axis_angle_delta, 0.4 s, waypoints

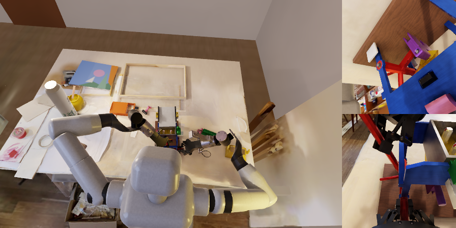R 325 -86 61, -6 86 -50, 99 9 5, 14. L 280 -16 136, -28 -64 -71, 70 -64 30, 11. Camera -195 -36 1152, 57 1 -82, 6 -100 3

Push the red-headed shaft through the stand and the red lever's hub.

right position: 0.1 0.2 0.0; rotation: -0.12 0.99 0.00 3.6; gripper: 0.0
left position: 0.0 0.0 0.0; rotation: -0.50 -0.22 -0.84 0.1; gripper: 0.0
